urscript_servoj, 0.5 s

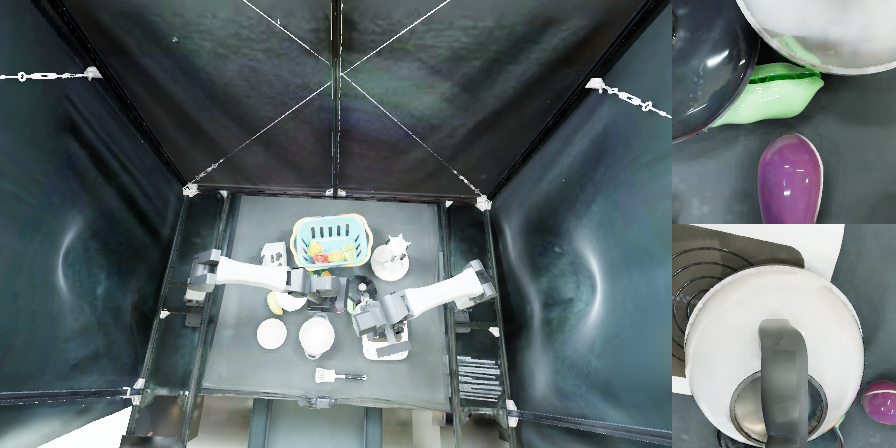R joints 17 99 97 -86 4 -86, -53 -145 188, 5 6 -100, -26 96 5, 56. L joints 0 114 92 -43 2 3, -16 23 79, -5 -41 -91, -100 10 1, 47. Camera -268 -30 1331, 39 1 -92, 2 -100 0
servoj([0.2925, 1.7218, 1.6998, -1.5022, 0.0659, -1.4956]) # right
rq_move(62) # right
servoj([0.0028, 1.9811, 1.5984, -0.7590, 0.0376, 0.0564]) # left
rq_move(94) # left

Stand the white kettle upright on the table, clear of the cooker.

servoj([0.3033, 1.7702, 1.6416, -1.4485, 0.0320, -1.4496]) # right
rq_move(63) # right
servoj([0.0021, 1.9748, 1.5904, -0.7523, 0.0346, 0.0527]) # left
rq_move(93) # left
